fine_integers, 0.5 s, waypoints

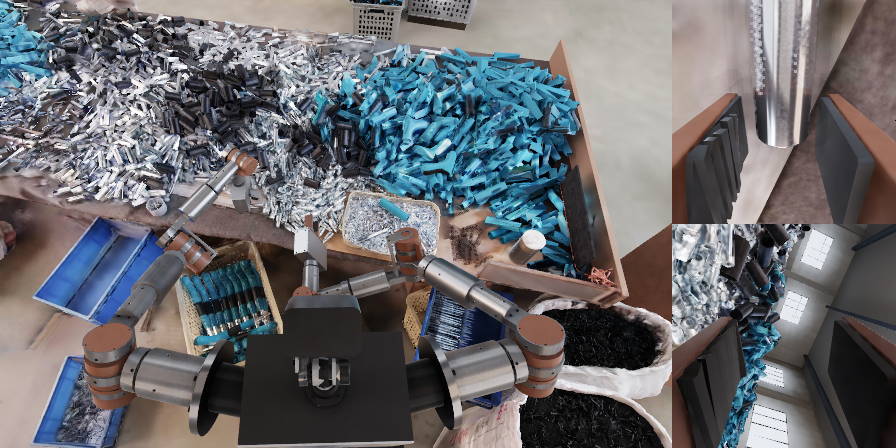R 497 47 142, 100 -1 -1, 1 37 93, 38. L 644 293 22, 0 1 -100, -100 -8 0, 29. Camera -149 -18 1222, 51 -1 -86, -2 -100 0
49715,4685,14207,9369,13701,9179,3750,64420,29300,2206,-23087,21244,111,2868

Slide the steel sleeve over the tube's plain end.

49806,4485,14262,9335,13693,9189,3800,64404,29144,2174,-23067,21302,149,0
